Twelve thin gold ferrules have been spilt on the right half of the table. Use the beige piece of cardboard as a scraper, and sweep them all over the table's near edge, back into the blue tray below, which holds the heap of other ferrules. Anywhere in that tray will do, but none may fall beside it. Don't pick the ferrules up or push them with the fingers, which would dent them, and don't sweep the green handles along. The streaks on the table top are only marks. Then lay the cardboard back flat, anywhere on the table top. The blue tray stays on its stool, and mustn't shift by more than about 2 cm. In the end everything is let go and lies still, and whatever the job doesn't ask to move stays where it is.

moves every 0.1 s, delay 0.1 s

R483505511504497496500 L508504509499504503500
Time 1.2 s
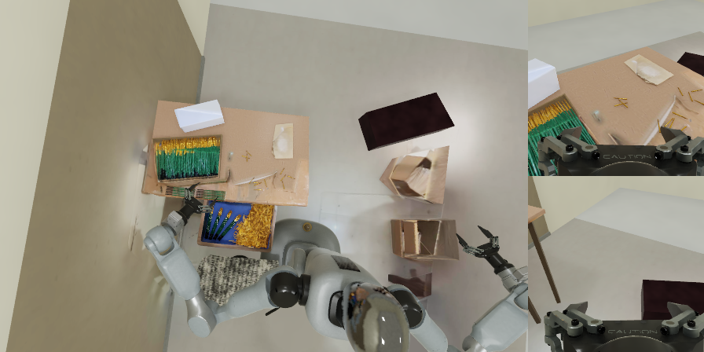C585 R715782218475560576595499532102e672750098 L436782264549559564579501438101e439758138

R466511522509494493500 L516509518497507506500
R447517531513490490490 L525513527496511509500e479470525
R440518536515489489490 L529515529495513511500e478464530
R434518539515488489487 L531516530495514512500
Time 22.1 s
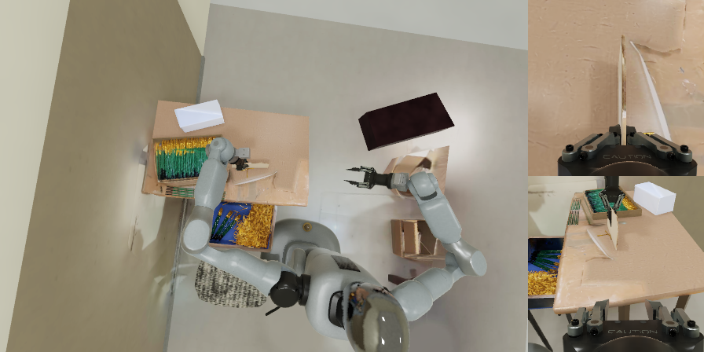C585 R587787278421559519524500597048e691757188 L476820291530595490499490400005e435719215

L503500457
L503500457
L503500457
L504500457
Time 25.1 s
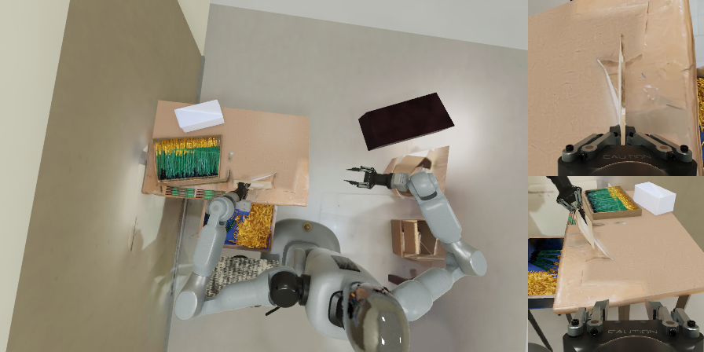C585 R587787278421559519524500597048e691757188 L479815273533585540495544411004e428743157

L501523517507500499498
L501515507503501500498
L501505501
hold
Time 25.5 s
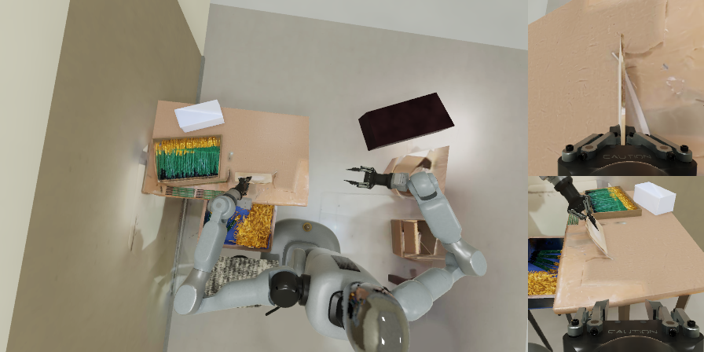C585 R587787278421559519524500597048e691757188 L480821280534581549495553415004e428742159

hold
L500493493500500500514
L500486486500500500508
L501486481500500500522
L501490479501501500516
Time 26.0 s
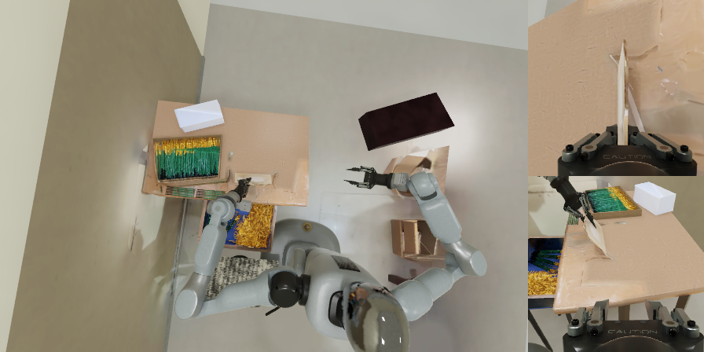C585 R587787278421559519524500597048e691757188 L479818276533581548495553415013e429744154

L501501479501501499529
L500510480500500499520
L500518483499500500520
L501521485500500500510
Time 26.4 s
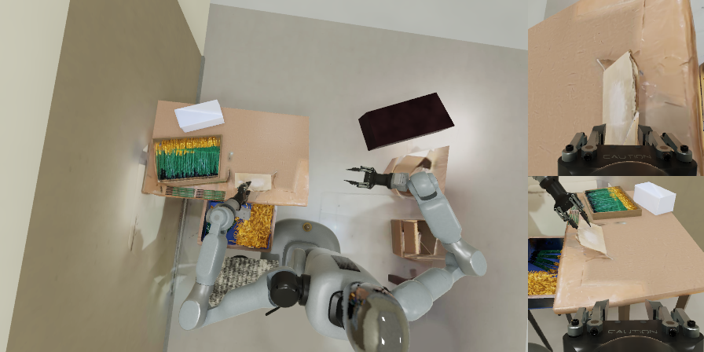C585 R587787278421559519524500597048e691757188 L479819269534580549494553416043e432745145

L501511476500500500506
L500500465
L500482475500500499505
L501471488
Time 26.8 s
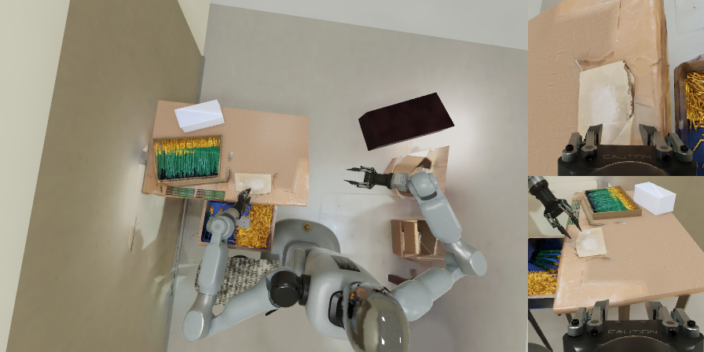C585 R587787278421559519524500597048e691757188 L478822258534581548495553415050e437745135

L501466495501500500507
L501468494501500500505
L500472495500500500506
L500475495
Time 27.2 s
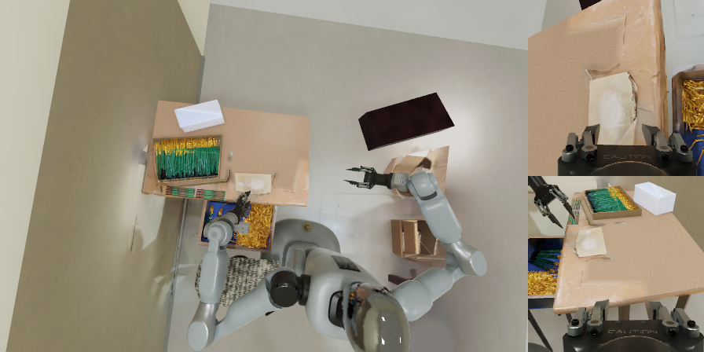C585 R587787278421559519524500597048e691757188 L478810255534581548495553415057e440745130

L500486497
L500496499
hold
hold
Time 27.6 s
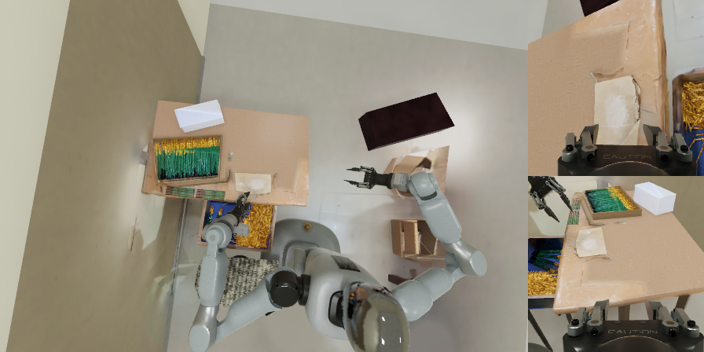C585 R587787278421559519524500597048e691757188 L478805254534581548495553415060e441746129

hold
hold
hold
hold
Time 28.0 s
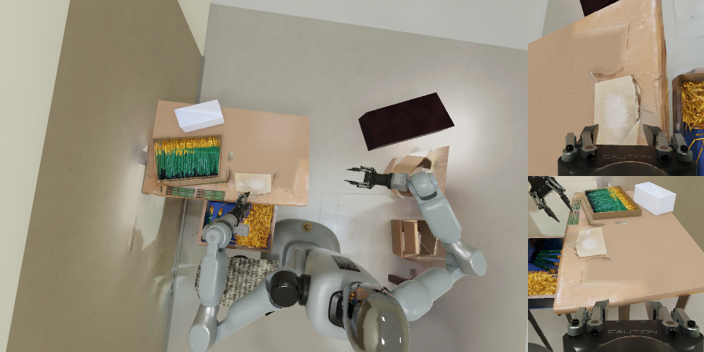C585 R587787278421559519524500597048e691757188 L478805254534581548495553415060e441746129

hold
hold
hold
hold
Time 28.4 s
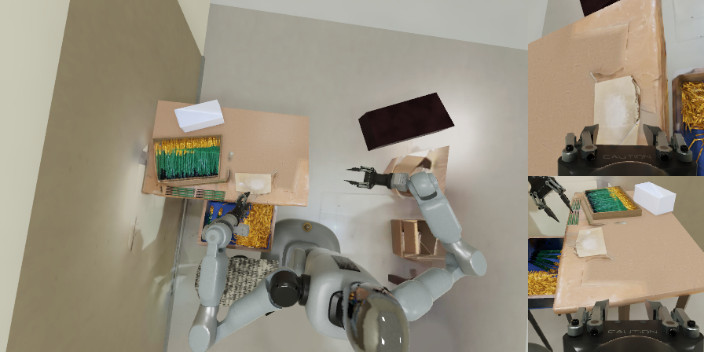C585 R587787278421559519524500597048e691757188 L478805254534581548495553415060e441746129

hold
hold
